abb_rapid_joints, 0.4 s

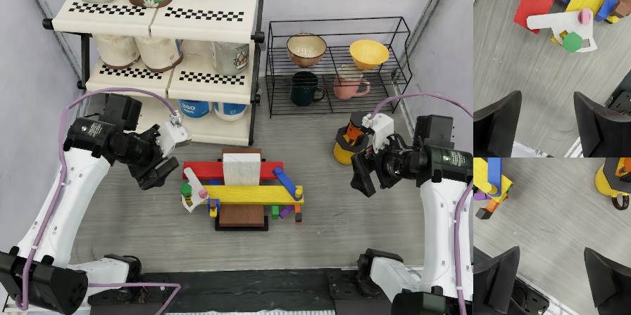R joints -14 56 65 -70 -30 -40, 209 -286 225, 55 38 -74, 57 -82 0, 75. L joints -15 70 77 -72 18 46, 229 214 228, 30 -41 -86, -89 -45 -10, 60. Camera -193 21 953, 53 0 -85, -2 -100 -1
T_ROB_R: MoveAbsJ [-14.2,55.6,65.1,-69.5,-29.7,-40.4], vmax, fine, tool0;
T_ROB_R: g_MoveTo 75.1;
T_ROB_L: MoveAbsJ [-15.0,69.8,77.1,-72.3,18.4,46.4], vmax, fine, tool0;
T_ROB_L: g_MoveTo 60.4;

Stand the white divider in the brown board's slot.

T_ROB_R: g_MoveTo 75.6;
T_ROB_L: MoveAbsJ [0.6,60.7,68.2,-68.3,25.2,42.0], vmax, fine, tool0;
T_ROB_L: g_MoveTo 60.7;
